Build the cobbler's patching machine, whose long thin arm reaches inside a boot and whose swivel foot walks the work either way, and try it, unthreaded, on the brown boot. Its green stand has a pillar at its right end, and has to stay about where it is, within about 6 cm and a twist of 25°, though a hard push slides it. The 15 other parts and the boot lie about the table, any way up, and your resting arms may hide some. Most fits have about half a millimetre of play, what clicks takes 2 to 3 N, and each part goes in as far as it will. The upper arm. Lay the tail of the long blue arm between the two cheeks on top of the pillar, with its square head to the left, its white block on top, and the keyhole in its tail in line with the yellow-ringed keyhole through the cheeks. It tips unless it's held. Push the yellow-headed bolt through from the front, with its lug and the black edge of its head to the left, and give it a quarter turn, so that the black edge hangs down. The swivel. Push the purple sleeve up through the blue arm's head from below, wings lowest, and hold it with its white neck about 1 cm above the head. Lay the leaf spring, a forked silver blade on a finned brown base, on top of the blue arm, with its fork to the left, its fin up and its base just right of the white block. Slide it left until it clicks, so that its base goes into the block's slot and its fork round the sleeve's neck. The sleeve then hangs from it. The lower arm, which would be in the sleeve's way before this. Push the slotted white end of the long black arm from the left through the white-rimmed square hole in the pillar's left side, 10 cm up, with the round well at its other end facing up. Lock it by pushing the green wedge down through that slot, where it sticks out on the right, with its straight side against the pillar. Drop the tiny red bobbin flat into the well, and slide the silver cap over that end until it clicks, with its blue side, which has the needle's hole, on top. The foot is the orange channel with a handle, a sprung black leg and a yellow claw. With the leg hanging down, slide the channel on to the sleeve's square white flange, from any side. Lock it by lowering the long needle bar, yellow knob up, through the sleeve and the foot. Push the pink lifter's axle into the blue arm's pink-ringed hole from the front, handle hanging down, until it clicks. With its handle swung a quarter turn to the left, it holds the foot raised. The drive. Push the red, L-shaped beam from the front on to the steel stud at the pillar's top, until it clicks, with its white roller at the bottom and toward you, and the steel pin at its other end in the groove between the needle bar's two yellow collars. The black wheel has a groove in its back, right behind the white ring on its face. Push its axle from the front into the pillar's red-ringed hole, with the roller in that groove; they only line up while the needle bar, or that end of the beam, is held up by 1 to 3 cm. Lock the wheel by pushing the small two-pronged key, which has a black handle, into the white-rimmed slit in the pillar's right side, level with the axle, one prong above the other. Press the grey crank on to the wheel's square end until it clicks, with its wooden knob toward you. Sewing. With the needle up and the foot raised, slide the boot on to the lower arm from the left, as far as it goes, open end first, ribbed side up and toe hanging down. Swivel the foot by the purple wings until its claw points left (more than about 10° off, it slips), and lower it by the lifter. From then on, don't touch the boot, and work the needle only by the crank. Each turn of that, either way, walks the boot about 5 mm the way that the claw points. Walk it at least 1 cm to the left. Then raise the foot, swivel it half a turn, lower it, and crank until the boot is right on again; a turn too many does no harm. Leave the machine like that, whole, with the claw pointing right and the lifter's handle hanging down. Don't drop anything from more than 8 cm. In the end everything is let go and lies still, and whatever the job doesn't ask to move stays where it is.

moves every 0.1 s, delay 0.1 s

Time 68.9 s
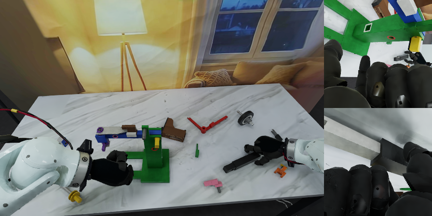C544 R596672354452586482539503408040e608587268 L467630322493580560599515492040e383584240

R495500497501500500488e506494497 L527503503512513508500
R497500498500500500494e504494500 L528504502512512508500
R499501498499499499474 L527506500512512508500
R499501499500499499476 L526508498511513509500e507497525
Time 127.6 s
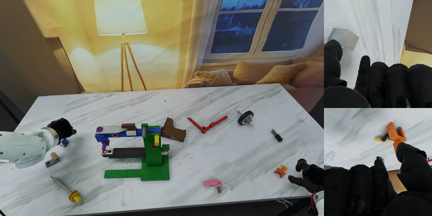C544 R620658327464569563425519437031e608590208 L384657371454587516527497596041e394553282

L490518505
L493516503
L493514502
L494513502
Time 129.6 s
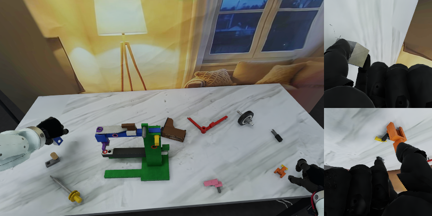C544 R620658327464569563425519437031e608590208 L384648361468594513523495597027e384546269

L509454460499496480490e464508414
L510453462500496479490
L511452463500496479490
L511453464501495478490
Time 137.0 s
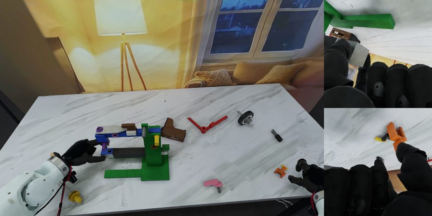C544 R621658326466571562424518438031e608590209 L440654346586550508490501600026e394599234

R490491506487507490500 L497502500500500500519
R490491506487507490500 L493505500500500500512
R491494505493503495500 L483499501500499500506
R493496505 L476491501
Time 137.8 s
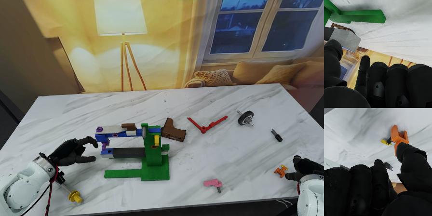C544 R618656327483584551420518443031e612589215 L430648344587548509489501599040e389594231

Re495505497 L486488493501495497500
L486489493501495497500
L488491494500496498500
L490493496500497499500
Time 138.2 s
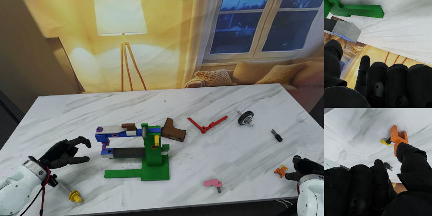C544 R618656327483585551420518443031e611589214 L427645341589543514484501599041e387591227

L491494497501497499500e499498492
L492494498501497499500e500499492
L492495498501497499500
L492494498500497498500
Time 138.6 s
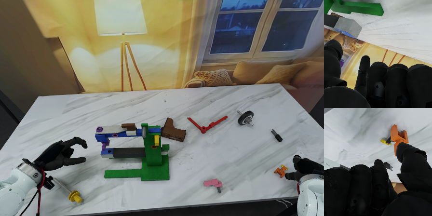C544 R618656328484584551420519443031e611590214 L425642339589541518480500598041e386590224

L492495498
Re496504498 L494496500
Re496504498 L495498501
L496498502
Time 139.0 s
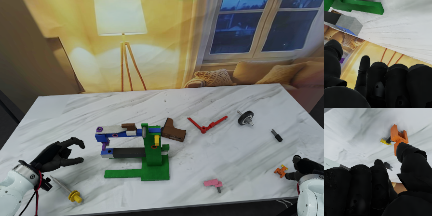C544 R618656328484584551420519443031e611590214 L424641338590540519479501598041e386589223

L496499502
L496498502
L496498502
L497499501
hold
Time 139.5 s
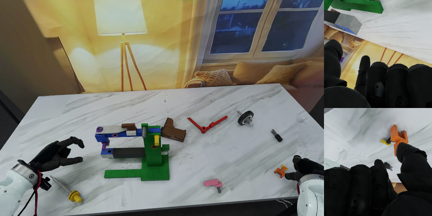C544 R618656328484584551420519443031e610591214 L423641338590540519479501598041e386589223

hold
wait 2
R499507505
R498514510
R498517510
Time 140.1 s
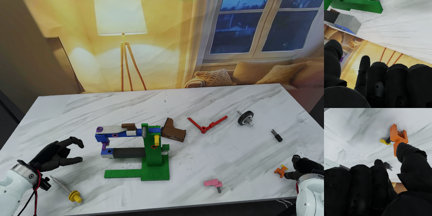C544 R618657329484584551420519443031e610592215 L423641338590540519479501598041e386588223

R498515509
R498513507
R497512507
R496508506500500500489
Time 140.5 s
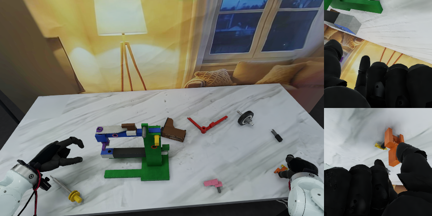C544 R617662332484584551420519443031e608596219 L423641338589540519479501598041e386588223

R495503506500500500489
R497501504500500499488
R498501502500500499494
R499502500500500500484
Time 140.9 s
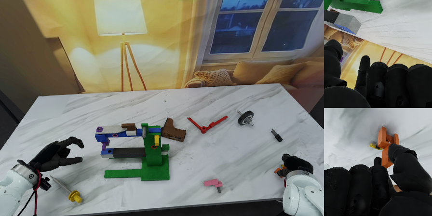C544 R615663335484584551420520443016e607597221 L423641338590540519479501598041e386588223

R500502499500500500487
R500502499500500500487
R500502499500500500487
R500502499
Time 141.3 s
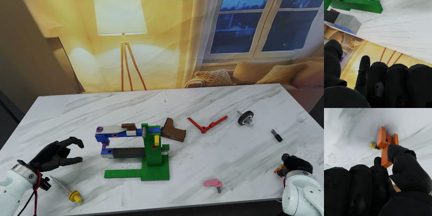C544 R615663335484584552420520443016e607597221 L423641338589540519479501598041e386588223

R500486499
R500471499
R488468504501492500490
R476477506501484500490
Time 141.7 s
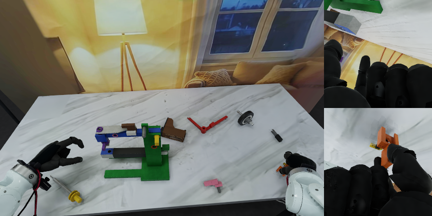C544 R613655335482584551422519440016e610594220 L423641338589540519479501598041e386588223

R470491504500481499490
R469498505500480499490e506492499
R467502505500480499490e505494502
R468502505500481500490
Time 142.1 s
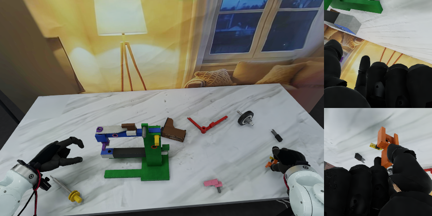C544 R600654337468584544442519421016e613589220 L423641338589540519479501598041e386588223

R469502506500480500490
R470501507501480499490
R470501507501480499490
R468502507500480499490
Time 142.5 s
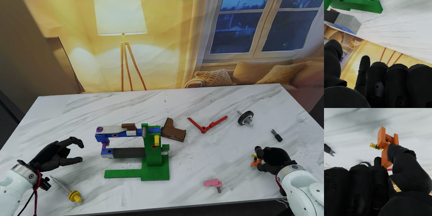C544 R586655338457584533467519408016e616587223 L423641338589540519479501598041e386588223

R469501508501481499490
R468500508501480500490
R469501508501480500490
R470501509501481499490
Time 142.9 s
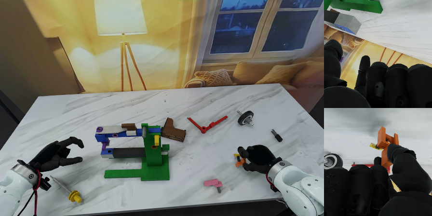C544 R574656339450584521491520402016e616587229 L423641338589540519479501598041e386588223

R469501508501481499490
R468500509501480500490
R468500509501481500490
R468500510501481500490
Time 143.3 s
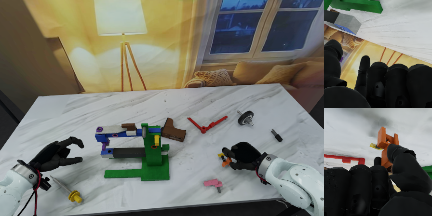C544 R560657341447584505523520405016e614591238 L423641338589540519479501598041e386588223

R467500509501480501490
R469499510501482501490
R481498508501490500490
R484498507501491500490
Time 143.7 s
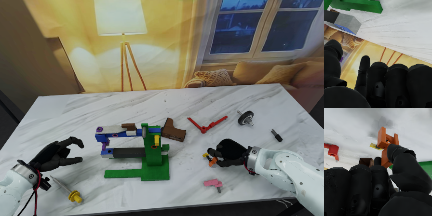C544 R549658343446584493543520412016e611595245 L423641338589540519479501598041e386588223

R483501505501489500490
R482500506501490501490
R486499505500492500490
R489499504500493500490
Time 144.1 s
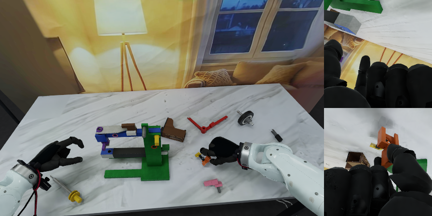C544 R542658344448584485556520420016e607597252 L423641338589540519479501598041e386588223

R491499503501495500490
R492500503501496500490
R491500502500495500490
R492499502500495500490
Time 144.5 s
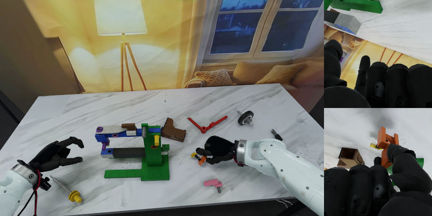C544 R539659345450584481562520424016e605598255 L423641338589540519479501598041e386588223

R492499503501496501490
R494499502e501495509
R497499501e503494506
hold
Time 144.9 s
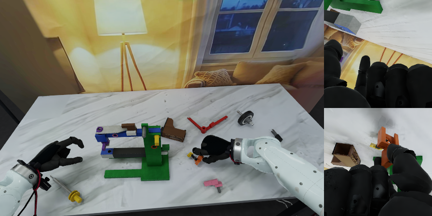C544 R536659345450584480564521426016e604598258 L423641338589540519479501598041e386588223

hold
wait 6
R500504500
R500507500
R500510500499501500490
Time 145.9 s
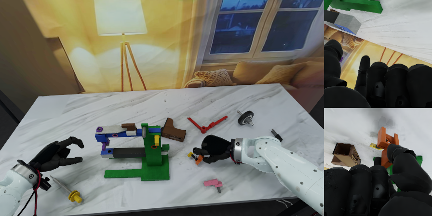C544 R537659345449584481564522426016e605597258 L423641338589540519479501598041e386588223

R499509500
R500508500
R500508500
R500506500
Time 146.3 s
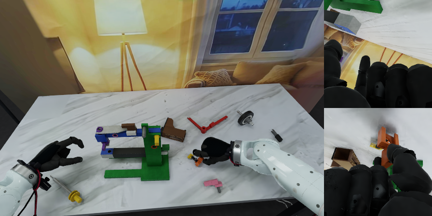C544 R537662345449584480564521426016e604598259 L423641338589540519479501598041e386588223

R499503500e502497504
Re502496503
hold
hold
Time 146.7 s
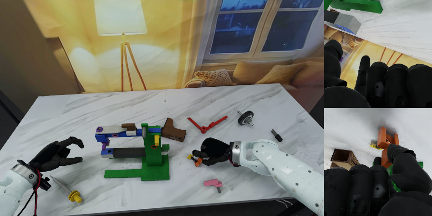C544 R537663345449584480564521426016e604597259 L423641338589540519479501598041e385588222

hold
R501501500500501500514 L506497487503502505481
R501500500500501500510 L512494473505505511481
R500500499500501500507 L512496476502505509492
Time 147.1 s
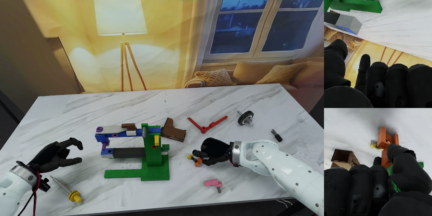C544 R537663345449584481563521425021e604597259 L425640334587546519481495598023e384585220

R502500502500500500511 L512496475502505509500
R504500503500500500511 L514494470504505512500
R505500505500500500506 L515495470503505510500
R507491504 L516495469503506511500
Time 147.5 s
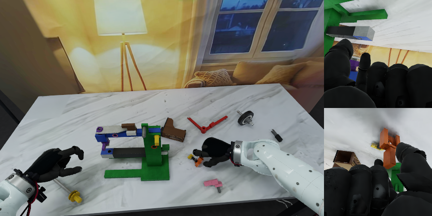C544 R538663346449584481563521425031e604597260 L429638326581557517487490599023e380576216

R510483505 L517495467504507513500
R511482505 L516495471503506510500
R505475505500502502500e512487500 L518497475503505510500
R500467504499503505500e513485498 L522496476504506513500
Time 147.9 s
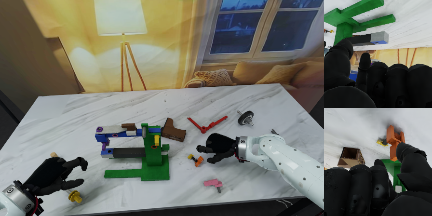C544 R541657348448583480562521425031e606595260 L435636315571569514497484599023e379568211

R499472503500502503500 L521496480503505510500
R494474501499503504500 L522498487503504509500
R489469500498504507500 L525501490504505511500
R488468500498504507500 L529500490504506510500
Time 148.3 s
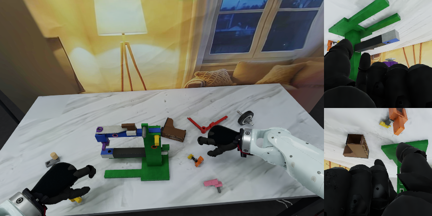C544 R540645349441579481557523421031e610591259 L443635309559580513507479598023e378566210

R488469500498505507500 L533502497503506510500
R487468500498505508500 L537505503503506510500
R487468499498504507500 L539503506505506510500e505529519
R488469499498504507500 L538502510505505509500
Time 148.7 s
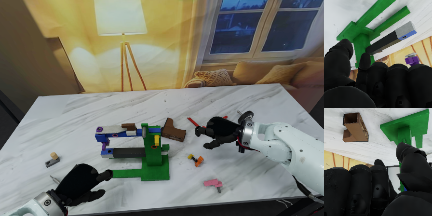C544 R534631349431570482548526416031e613588257 L457638309544589513519477595023e378572218

R488469499498504507500 L539502513504505508500
R488470499497504507500 L539502514504505507500
R491480499498503504500 L527501511503503504500
R492482499499502503500 L527502510503502505500
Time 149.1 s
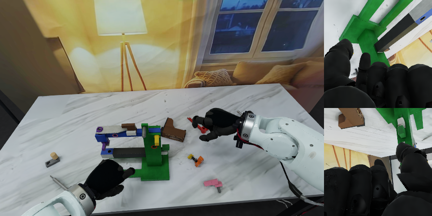C544 R530621349424563484541527413031e614587256 L469640313535593514527476593023e385586221

R491479499498503505500 L531505511503503508500
R490475500498503506500 L539505512503505507500
R494483500499502504500 L527502510503503505500e524527509
R496488500500502502500 L527503509503503505500e526525510
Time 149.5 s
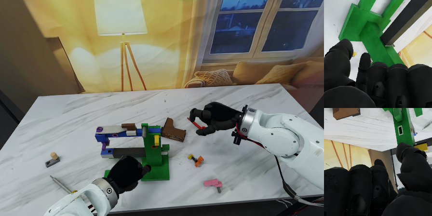C544 R526612348419557485536527411031e615586256 L481642318524596517535476591023e395600227

R496489500499502502500 L532506510503504507500
R494488499499502503500 L538506512503505508500
R496492499 L527502509502503506500
R498496499 L527502509502503506500
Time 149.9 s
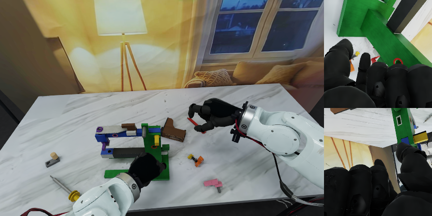C544 R525608348418555487533528410031e615586256 L490645322516597518541477588023e404608233

L531505511503504508500
L538506512504505509500
L526504509503503506500e527511512
L527504508502503506500e528510511
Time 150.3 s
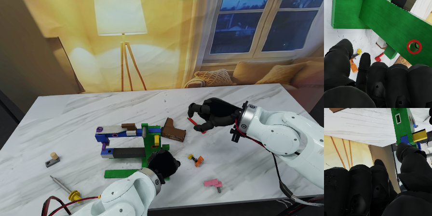C544 R525608348417555487533528410031e615586256 L501647327505598522548479585023e415613241

L530506511503504508500
L538505512504505509500
L526503508503503506500
L527503508502503506500
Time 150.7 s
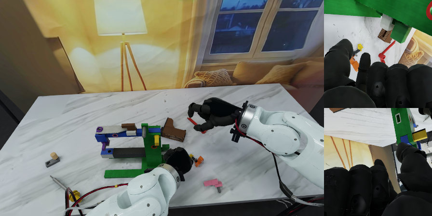C544 R525608348417555487533528410031e615586256 L513649332495597525554481582023e428616248

L530506511503504509500
L537505512504505509500
L526504508503503506500e527500510
L523503508502503506500e526499508
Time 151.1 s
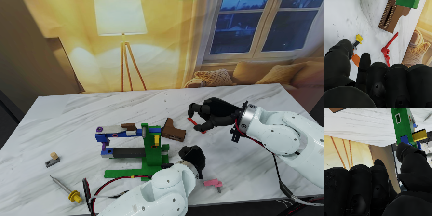C544 R525608348417555487533528410031e615586256 L524652336486594530560485578023e438616255

L524505508502503506500
L525503509503503506500
L520502506502503505500
L516501505502502504500
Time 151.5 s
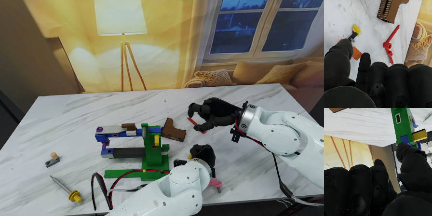C544 R525608348417555487533528410031e615586256 L531654339480593532563488576023e446615258

L513501505502502504500
L511501503501502503500
L510500503
L509500503501501502500
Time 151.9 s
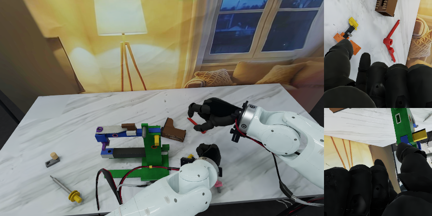C544 R525608348417555487533528410031e615586256 L535655341476591533566490575023e451614261

L509500503502501502500
L509499502501501502500
L507499501501501502500
L504498501
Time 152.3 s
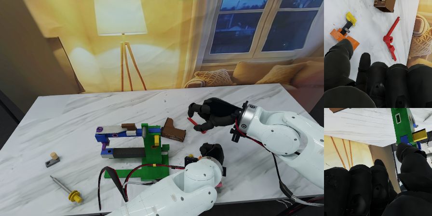C544 R525608348417555487533528410031e615586256 L539655342474590534567491574023e454613262

hold
hold
hold
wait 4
L500511504499502499500
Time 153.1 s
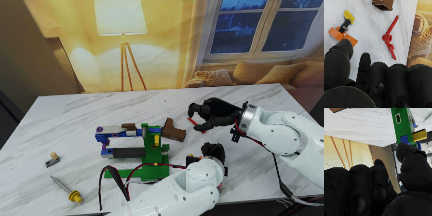C544 R525608348417555487533528410031e615586256 L539655342474590535567491574023e455612263

L500521508498505498500
L495523509498503499500
L492520509
L497514504499499500488
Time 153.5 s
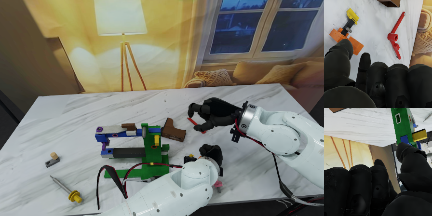C544 R525608348417555487533528410031e615586256 L538663345477591535570491571023e454612264

L500510500500499500488
L503504498500500500491
L502504497
L501502498500500500494
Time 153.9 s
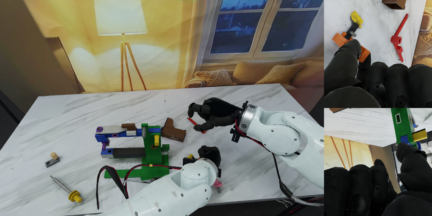C544 R525608348417555487533528410031e615586256 L539665345476591534570491571008e455612264

L501502499500500500495
L500502499499500500495
L500502499
L499502499
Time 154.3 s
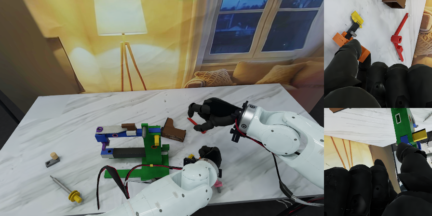C544 R525608348417555487533528410031e615586256 L539665345476591535570491571008e455612264

L499487499
L499471499
L488465490498498493495
L476469480496496487495e468516473
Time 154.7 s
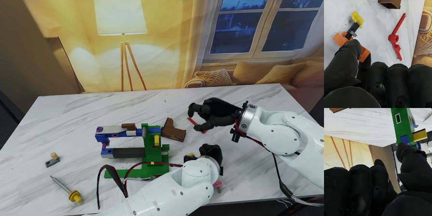C544 R525608348417555487533528410031e615586256 L538656343479592533569490572008e451613262

L467484475494495487495e465517465
L469491474494494487495
L472495476494495489495
L471495478494495489495
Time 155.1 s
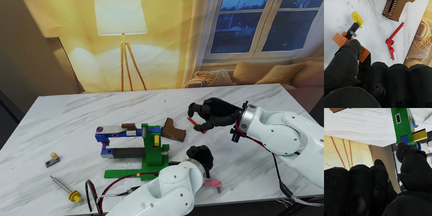C544 R525608348417555487533528410031e615586256 L527652332494597524562485577008e439617250

L468493481495494488495
L470494483495495489495
L469494486495495489495
L466493488494495488495
